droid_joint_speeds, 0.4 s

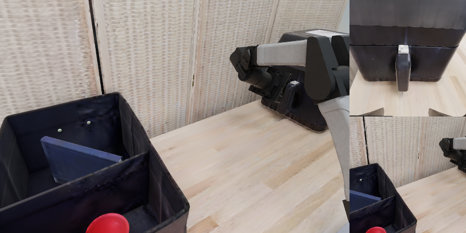R joints -16 131 114 -51 63 63, 445 -262 127, -7 -90 -42, -100 6 4, 74. Camera -9 461 491, 72 -48 -50, -54 -84 2

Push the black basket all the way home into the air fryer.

[0.00, 0.01, 0.01, 0.00, 0.00, 0.00, 0.00]
